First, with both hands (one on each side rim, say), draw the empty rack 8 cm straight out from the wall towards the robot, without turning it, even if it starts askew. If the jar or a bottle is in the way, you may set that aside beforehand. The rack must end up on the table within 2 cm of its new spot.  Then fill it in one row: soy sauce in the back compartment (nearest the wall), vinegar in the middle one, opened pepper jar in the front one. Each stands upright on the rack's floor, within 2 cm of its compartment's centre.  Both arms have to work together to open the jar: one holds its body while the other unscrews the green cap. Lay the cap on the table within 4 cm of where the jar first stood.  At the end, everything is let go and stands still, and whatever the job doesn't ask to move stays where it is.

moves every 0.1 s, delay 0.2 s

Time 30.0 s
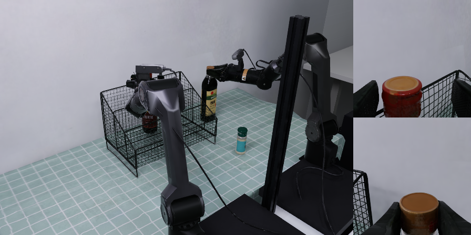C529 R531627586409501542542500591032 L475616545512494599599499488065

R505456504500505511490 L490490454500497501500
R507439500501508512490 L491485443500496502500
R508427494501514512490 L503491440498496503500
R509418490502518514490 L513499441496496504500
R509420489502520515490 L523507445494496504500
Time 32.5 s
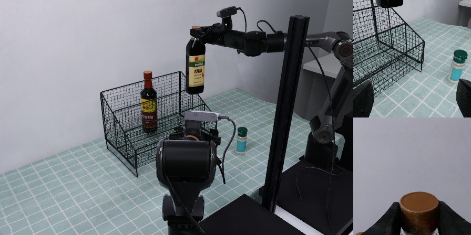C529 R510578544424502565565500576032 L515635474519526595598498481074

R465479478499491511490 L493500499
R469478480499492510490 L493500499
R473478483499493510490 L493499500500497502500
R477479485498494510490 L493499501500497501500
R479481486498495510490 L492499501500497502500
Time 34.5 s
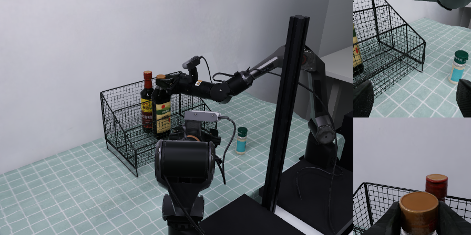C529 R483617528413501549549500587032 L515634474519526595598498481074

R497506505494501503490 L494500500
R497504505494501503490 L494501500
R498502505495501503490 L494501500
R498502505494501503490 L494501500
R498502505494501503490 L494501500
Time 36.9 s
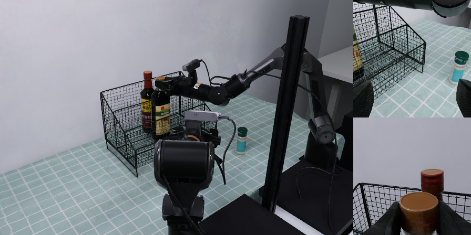C529 R483617530414499551551505586033 L515634474518526595598498482074

R499502496 L496500500
R499502497 L497499500
R499502497 L498499500
R498502496 L498499500
R498502496 L499498500
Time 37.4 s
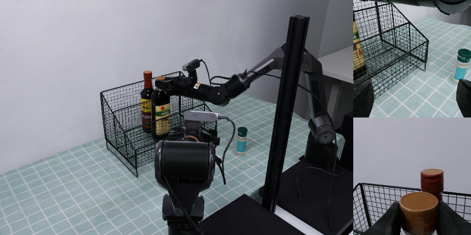C529 R483617531414499551551505586033 L514635474517527595598499483074

R499502496 L499498500
R499502496499499499533
R498502496499499499533 L498498500
R499502496500499499527 L499498500
R500500499503500498507 L499498500
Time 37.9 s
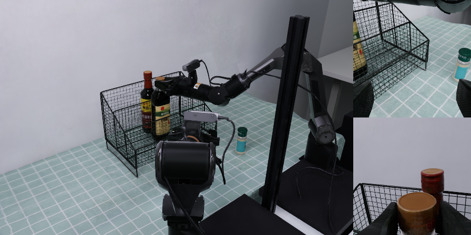C529 R482618530413500550550509586057 L514635473517527595598500483074

R501499500504501498500
R501499500504501498500 L499498501
R501499500505500498500
R511496493504498498500
R521493487504496499500 L499498501
R537492480501494499500 L499498501
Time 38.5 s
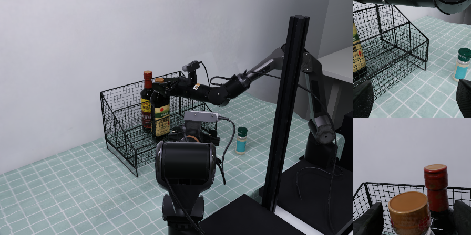C529 R482618529413501549549511586064 L514635473517527595598500482074

R547490475497492499500 L499498500
R554496479488490497500 L508506506499503499500
R556504483479489494500 L517513512499506500500
R554514488472489490500 L531521520500510500500
R553520494468491487500 L539528526500512500500
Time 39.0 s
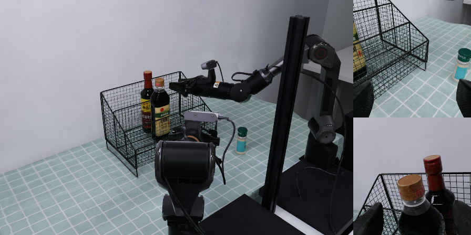C529 R501616521408509538539526588064 L516637475519528594598499480074

R551523497467495484500 L543531529500511500500
R550524498468497482500 L545530532501511500500
R551526497470501479500 L545528534502509500500
R554529497469504477500 L546528535503508499500
R556530497471510475500 L543529537503506499500
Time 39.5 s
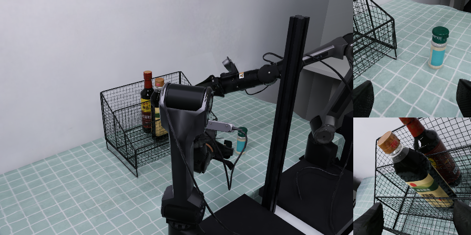C529 R521623519411542520544562566064 L533653485534535587593499464074

R557528498472514473500 L539529538503505499500
R556524501475519473500 L534527541503503499500
R556523502477521473500 L531527542503502499500
R552523501479524474500 L525523540503501499500
R549523502481525474500 L521520537504501499500
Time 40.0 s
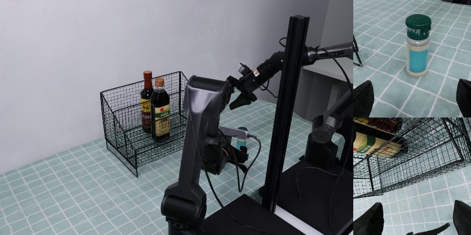C529 R544634517437577510577560521064 L549668501540535585591499458074

R538525503483528475500 L513511524503500499500
R529530504484530475500 L507504512
R518534504485531475496 L503499504
R510535504486531476500 L502498503
R503531503490528479500 L503497503
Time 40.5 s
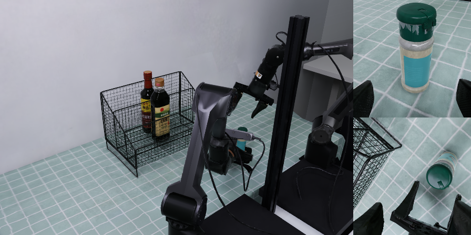C529 R558645519472596506590528467063 L553674509540534585591499458074

R500528502493524482500 L503497503
R500517501496513488500 L502497503
R502509500498504493500 L502497502
R503503500500497497500 L502497502
R503501500500495498500 L502497502
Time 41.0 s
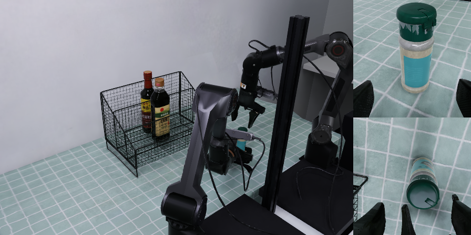C529 R557654520494600501575505435061 L553674509540534585591499458074

R503501500500494498500 L502497502
R503501500500494498500 L502497502
R503502499500494498500 L502497502
R503502499500494498500 L502498502
R504502499500494498500
R504502499500494498500
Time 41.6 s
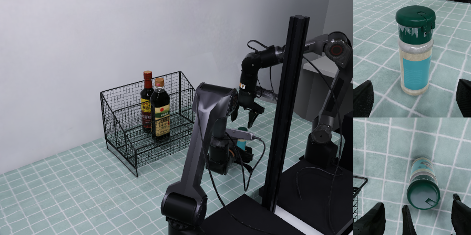C529 R557654520494600501575505434061 L554673510540532586591500458074

R503502499500494498500
R503502499500494498500
R503501499500494498500
R504501499500494498500
R504501499500494498500
R503502499501494498500
R503502499501494498500
R503501500500494498500
R503501500500494498500
R503502500500494499500
R503502499500494499500
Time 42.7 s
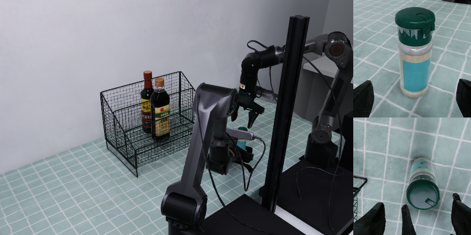C529 R557654520495600502575505435061 L554673510540532586591500458074

R504502499500494498500
R503502499500494498500
R503502499500494498500
R504502499500494498500
R504502499500494499500 L504502507501500499500
R503502499500494499500 L507504515503500499500
R504512498500494498500 L510505521504500498500
R505521498500492498500 L511506522504500498500
R505529497500492498500 L511506522503500498500
R504531498500491498500 L510506522503500498500
R503522498500491498500 L507504514
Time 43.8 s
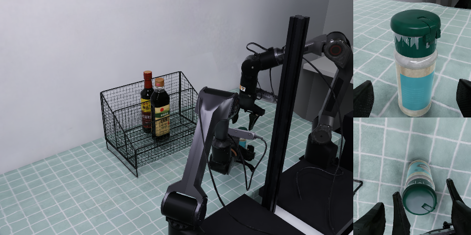C529 R558659519496600501576504435061 L558675518541527587591500458074

R503512499500492499500 L503503507
R503506499501492499500 L501502501
R504504499501493498460 L500501500499500501460
R504504499500493498460 L500501500499500501460
R504504499500493498460 L500501500499500500460
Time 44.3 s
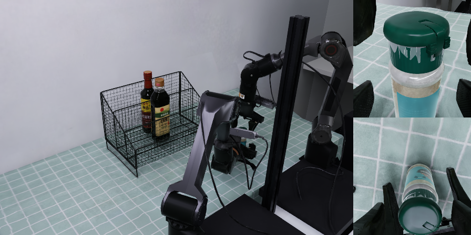C529 R558663519496600501577504436046 L559676521541525588591500458060

R504504499500493498460 L500501500499500500461
R504504499500493499460 L500501500499500500464
R504504499500493499460 L500501500499500500465
R504504499500493498490 L500501500499500501465
R504503498500493498490
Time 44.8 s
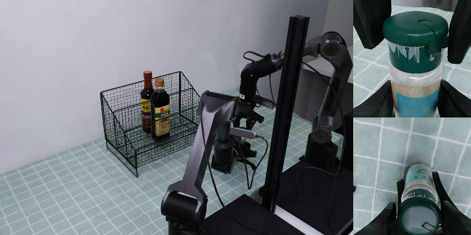C529 R558663519496600501577504436040 L559676521541525588591500458037

R504502498500493498490
R504502499501470498490
R504502499502447498490
R504502499503428497490
R504502499504420497490
R504502499504419497490
R504502499504419498490
R504502498503420498490
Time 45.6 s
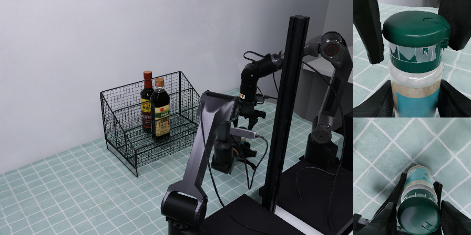C529 R558663519497600501599503510040 L559676522541525588591500458037

R504502498503420497490
R504503497503420498490
R504503497503421498490
R503503497503421498490
R503506497503421497490
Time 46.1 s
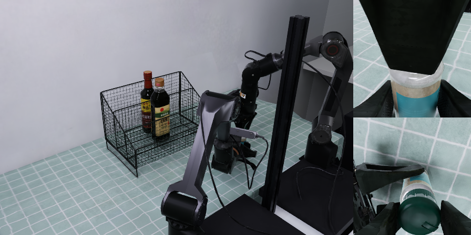C529 R559662519497600501542500591040 L559676522541525588591500458037

R503507497502420497490
R503507497502421497490
R503507497502421496490
R503508496502422496490
R503501496501445497490
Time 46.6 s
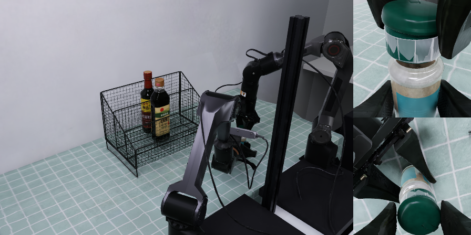C529 R559661520497600503444496582040 L559676522541525588591500458037

R503495496499468498490
R503492495498486498490
R502493496498492499490
R502492496498494499490
R502491497499494500490
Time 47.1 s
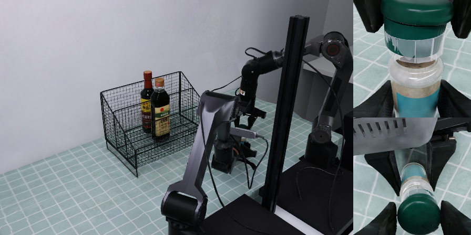C529 R558660520498600502414497551040 L559676522541525588591500458037

R502490497499495500490
R502489497499495501490
R502489497499495501490
R501490497499495500490
R502493498499495500490
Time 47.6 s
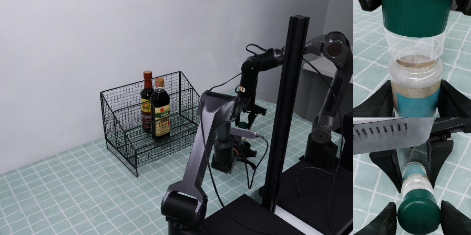C529 R558657519498600502414497551040 L559676522541525588591500458037

R502496498499494500490
R502498497499494500490
R502498498500495500490
R501498498500495501490
R501498497499495501490
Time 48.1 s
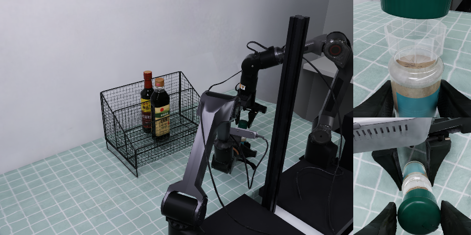C529 R558655519498600501414498551040 L559676522541525588591500458037

R501498498499494500490
R501499498500494500490
R502499498500495500490
R502499497499495500490
R502499498499495500490
R502499498500494500490
R502499498500494500490
R502499497499495500490
R502499498499495500490
R502499498500495500490
R502499497500495500490
R502499497499495500490
R502499498499495500490
R502499498500494500490
R502499498500494500490
R502499498499495500490
R502499498499495500490
R502499497500494500490
R502499498500494500490
R503499501499505501490 L500500500500500500521
R504499505499516501490 L500500500500500500521
R506499510498530501490 L500500500500500500517
R507500513498539502490
R507500515498544502490 L500497500
R507500515498546503490 L500498500
R508501515498547503490 L500498500
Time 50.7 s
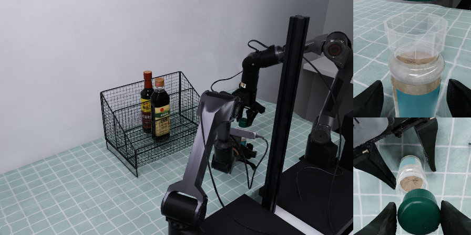C529 R560655523498600501445498584040 L559677521540527587591500458056

R507501516498547503490 L500498500
R507501516498547503490 L500498500
R507501516498547503490 L500498500
R506502517499547503490 L500493500495500502500
R506503517499546504490 L500488500489499505500
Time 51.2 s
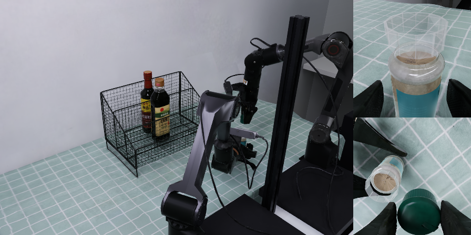C529 R562655530497600501515499599040 L559677521540527587591500458056

R506503518499546504490 L501484500483499508500
R507504518499546504490 L501482500481499510500
R507505518498546504490 L501482500479499510500
R507505518498546504490 L500482499478499510500
R508506518498546504490 L500482498478499510500
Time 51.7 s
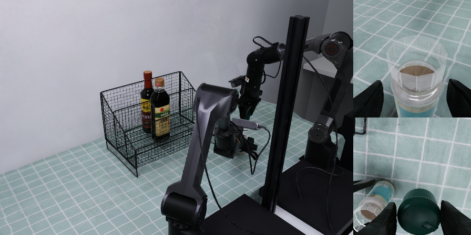C529 R564655537493600503577503563040 L559672521536548580591500459056

R507506518498546504490 L501481498478499510500
R507506519498546504490 L501480498479499509500
R507506519498546504490 L501480497480500508500
R507505520499546505490 L501486496487501505500
R506504520499546506490 L501491496493501503500
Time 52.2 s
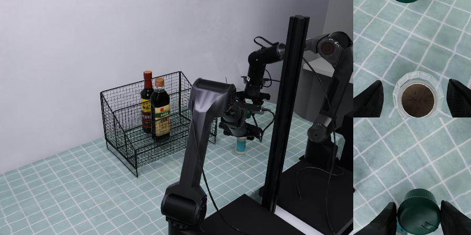C529 R566657543492600505600509496040 L559666522526574562592500461056

R505504521499546506490 L501494498
R505504521499546507490 L501493500
R505504521499545507490 L502493501
R506504521499545507490 L502493501
R505504518499538506490 L502493501
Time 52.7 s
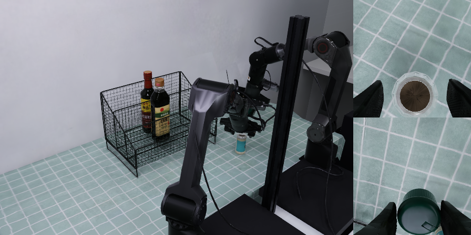C529 R568659551490599510570514430040 L559665520524579557592500460056

R505503516499532505490 L502493501
R503502510500517503490 L502493501
R502501506501506501490 L502493501
R502501503 L502493501
R502501503501496499490 L502494501
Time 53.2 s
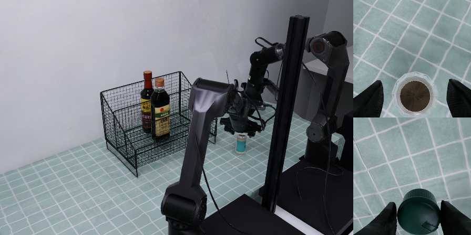C529 R569660556489598513531516406040 L559665521524579557592500460056

R502501502501495499490 L501495500
R502501502501495499490 L501496500
R502501502501495499490 L501497500
R502501502501495499490 L501498500
R502501502501495499490 L501498500
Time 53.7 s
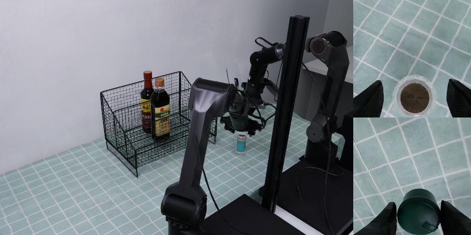C529 R569660556489598513531516406040 L559664521524579557592500460056

R502501502501495499490 L501498500
R502501502501495499490 L501498500
R501501501501497499490 L501498500
hold
hold
hold
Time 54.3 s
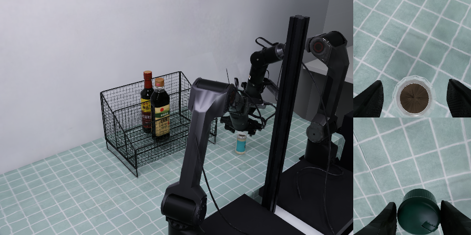C529 R569660556489598514534517407040 L559664521525579557592500460056

hold
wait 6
L500500500500500500460
L500500500500500500460
L500500500500500500460
L500500500500500500467
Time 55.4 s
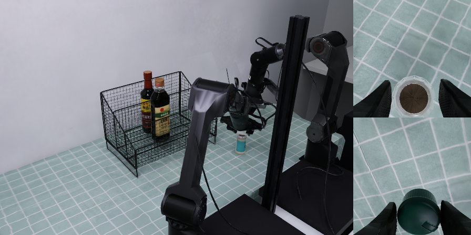C529 R570660557489598514534517407040 L559664521525579557592500460035

L500500500500500500467
L500500500500500500467
L500485500
L500470500
L493451499500497499490
L486439499501495499490
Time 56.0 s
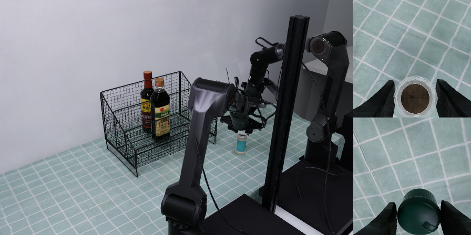C529 R570660556489598514534517407040 L559661520524579556592500460035

L469441498500490499490
L455447497500485500490
L442458495499480500490
L437466494499478500490
L435473494499477499490
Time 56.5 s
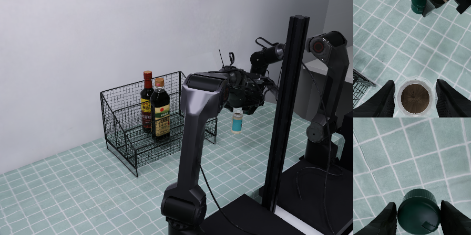C529 R570660556489598514534517407040 L548637519518578560596500472035

L434478494500476499490
L434485493499475500490
L434492491499475500490
R490504494499499503490 L435498491498475500490
R480508488497498505490 L435502491498476500490
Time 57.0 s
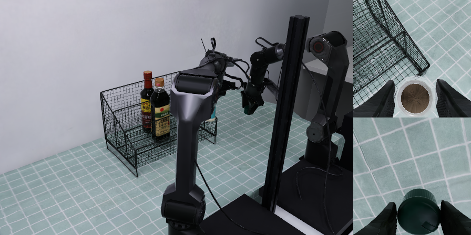C529 R570660556489598514534517407040 L523626517498578563600499504035

R465513479495497508490 L438506491499476500490
R454516473492497510490 L439509491499476499490
R447518469490498510490 L455522493499482499490
R446519468488499509490 L470533495499488500490
R450521472488500507490 L486541498500494500490
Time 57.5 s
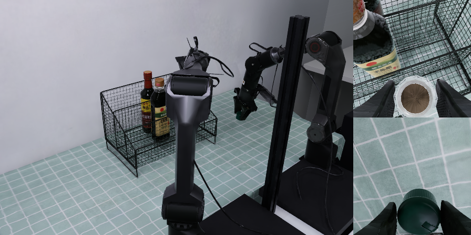C529 R557666549481598507537513408040 L498627514478578558593499536035

R454522478489501506490 L494543502
R465524485493501504490 L498545505
R473525490496501503490 L499547504
R481523495498501503490 L500547504
R485522498 L500546503500501499490
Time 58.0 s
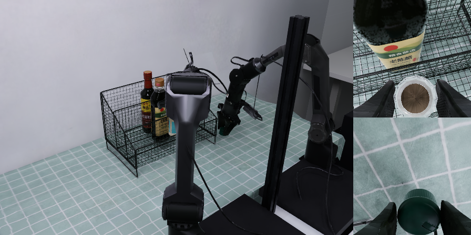C529 R543678539477597493537502407040 L495642513475578557591500541035

R489513500 L500532502
R493505500 L500519501
R496500499 L500510501
R497498498 L499508501
R497498498 L499509500
